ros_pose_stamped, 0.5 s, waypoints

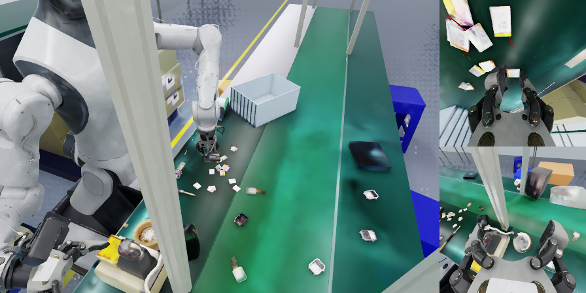R 357 -440 290, 89 37 -27, 38 -92 -2, 121. L 293 194 12, 1 0 -100, -89 -45 0, 25. Camera 639 -533 803, -27 69 -67, 93 37 0
right_pose: {position: {x: 0.3572, y: -0.4402, z: 0.2902}, orientation: {x: -0.784, y: -0.147, z: -0.590, w: 0.126}}
right_gripper: {position: 0.1206}
left_pose: {position: {x: 0.2930, y: 0.1938, z: 0.0122}, orientation: {x: -0.851, y: 0.525, z: -0.003, w: 0.000}}
left_gripper: {position: 0.0245}

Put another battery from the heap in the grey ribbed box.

left_pose: {position: {x: 0.3394, y: 0.3323, z: 0.1400}, orientation: {x: -0.949, y: 0.316, z: -0.006, w: -0.001}}
left_gripper: {position: 0.0000}
